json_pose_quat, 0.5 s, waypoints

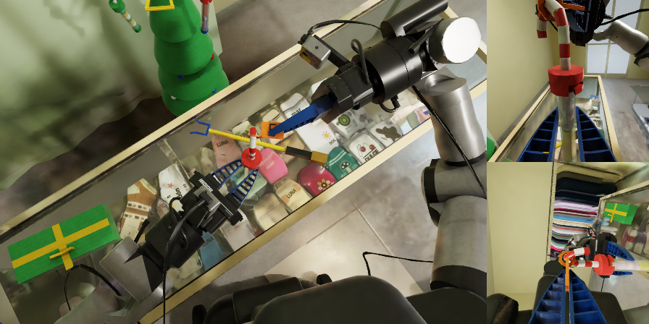R 351 -69 391, -23 97 -11, 17 -7 -98, 4. L 337 -20 265, 50 -87 -1, -87 -50 -1, 22. Camera 186 31 910, 25 -6 -97, -25 -97 0
{"right": {"position": [0.351, -0.069, 0.391], "rotation": [0.666, -0.732, -0.139, 0.028], "gripper": 0.004}, "left": {"position": [0.337, -0.020, 0.265], "rotation": [0.350, 0.615, -0.358, 0.610], "gripper": 0.022}}

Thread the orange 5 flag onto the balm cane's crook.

{"right": {"position": [0.343, -0.066, 0.389], "rotation": [0.592, -0.762, -0.248, -0.085], "gripper": 0.000}, "left": {"rotation": [0.350, 0.614, -0.358, 0.610], "gripper": 0.000}}
